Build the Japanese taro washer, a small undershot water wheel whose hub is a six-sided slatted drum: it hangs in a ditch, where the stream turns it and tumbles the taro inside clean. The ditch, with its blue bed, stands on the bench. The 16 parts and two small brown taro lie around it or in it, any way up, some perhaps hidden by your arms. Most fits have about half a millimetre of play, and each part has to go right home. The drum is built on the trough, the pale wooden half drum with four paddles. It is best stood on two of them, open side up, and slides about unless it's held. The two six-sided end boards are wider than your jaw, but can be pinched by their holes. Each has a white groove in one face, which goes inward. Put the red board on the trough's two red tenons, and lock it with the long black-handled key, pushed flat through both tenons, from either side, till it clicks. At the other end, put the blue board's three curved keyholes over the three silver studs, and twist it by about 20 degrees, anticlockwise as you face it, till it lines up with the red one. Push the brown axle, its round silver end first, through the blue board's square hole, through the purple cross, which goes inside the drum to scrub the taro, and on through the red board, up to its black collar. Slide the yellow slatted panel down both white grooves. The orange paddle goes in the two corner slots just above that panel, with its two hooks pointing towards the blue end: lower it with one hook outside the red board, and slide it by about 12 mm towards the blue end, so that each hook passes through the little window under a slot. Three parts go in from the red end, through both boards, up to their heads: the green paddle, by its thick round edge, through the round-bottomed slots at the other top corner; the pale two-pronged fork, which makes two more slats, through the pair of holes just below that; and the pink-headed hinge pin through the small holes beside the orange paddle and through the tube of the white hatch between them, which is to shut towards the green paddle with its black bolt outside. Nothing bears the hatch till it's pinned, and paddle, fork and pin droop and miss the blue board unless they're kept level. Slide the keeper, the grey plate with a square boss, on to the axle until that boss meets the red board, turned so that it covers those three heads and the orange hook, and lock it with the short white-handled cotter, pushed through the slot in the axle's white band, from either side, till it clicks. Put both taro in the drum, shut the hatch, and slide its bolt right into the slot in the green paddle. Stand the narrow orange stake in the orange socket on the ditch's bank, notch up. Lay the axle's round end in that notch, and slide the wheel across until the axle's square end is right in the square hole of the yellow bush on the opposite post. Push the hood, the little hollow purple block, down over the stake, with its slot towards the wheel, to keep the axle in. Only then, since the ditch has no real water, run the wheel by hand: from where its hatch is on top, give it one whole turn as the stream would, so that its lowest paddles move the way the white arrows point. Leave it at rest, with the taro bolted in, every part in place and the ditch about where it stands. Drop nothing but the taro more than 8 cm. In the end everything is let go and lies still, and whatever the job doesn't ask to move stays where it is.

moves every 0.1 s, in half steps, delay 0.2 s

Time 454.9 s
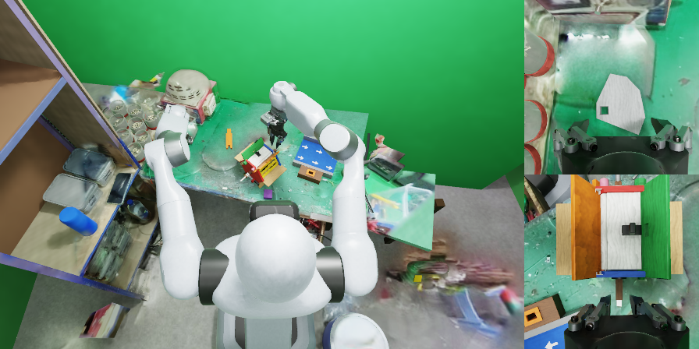C561 R523780438494599491428501569028e570679370 L407802458479595525596524489089e438682365

hold
R500516500 L500514504
R500532500502500502500 L499526510
R500526500 L498522506
R502522498 L498516506498502500500
R500522500 L499514508
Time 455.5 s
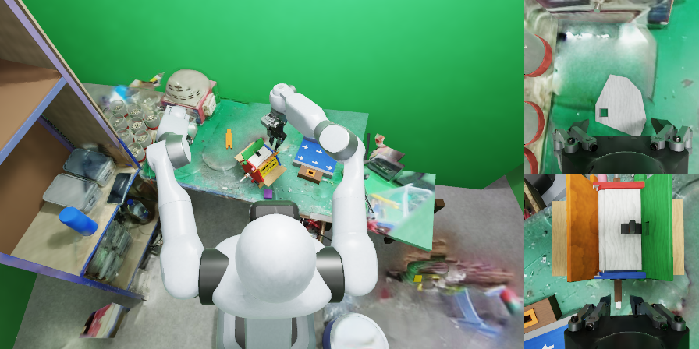C561 R523784437493599492428500569028e570680370 L406805458480595525597523489089e439686365

R500524498 L494516506
R500518500 L492514504
R498516500 L494510502
R498516502 L496510502e498512500
